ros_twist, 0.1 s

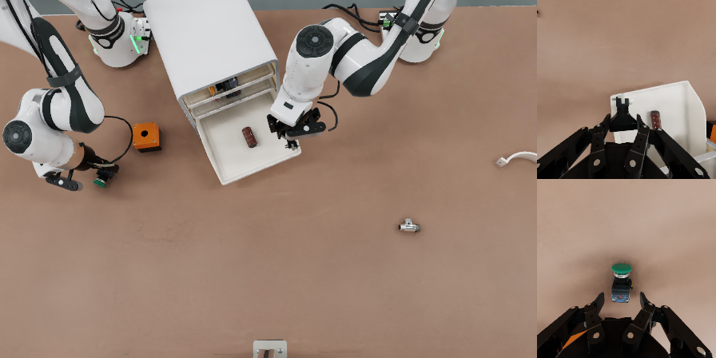R 455 -508 35, -19 5 -98, -30 -95 1, 74. L 417 68 173, 3 -11 -99, 21 -97 11, 54. Camera 865 30 1038, -34 -2 -94, 0 100 -2

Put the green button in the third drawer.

right_twist: {linear: {x: 0.000, y: 0.000, z: 0.000}, angular: {x: 0.00, y: 0.00, z: 0.00}}
right_gripper: {position: 0.074}
left_twist: {linear: {x: -0.058, y: -0.114, z: -0.006}, angular: {x: 0.04, y: 0.00, z: 0.00}}
left_gripper: {position: 0.014}
